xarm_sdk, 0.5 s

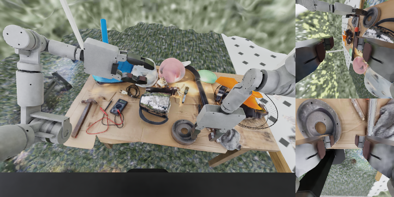R 339 -310 752, 0 -1 -100, -16 -99 1, 85. L 530 -4 1052, 0 -94 -34, 0 34 -94, 83. Base. Head 0 52. Camera 62 -2 1461, 62 0 -79, 0 -100 0
right.set_servo_cartesian([339.3, -310.1, 751.6, 179.6, 0.1, -9.3])
right.set_gripper_position(717)
left.set_servo_cartesian([530.5, -3.6, 1051.6, -109.8, 0.3, -179.9])
left.set_gripper_position(688)
base.move(0.0, 0.0, 0.0)
head.move(0.0, 52.1)

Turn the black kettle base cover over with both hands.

right.set_servo_cartesian([339.3, -310.2, 751.6, 179.6, 0.1, -9.3])
right.set_gripper_position(724)
left.set_gripper_position(680)
base.move(-0.2, 0.1, 0.0)
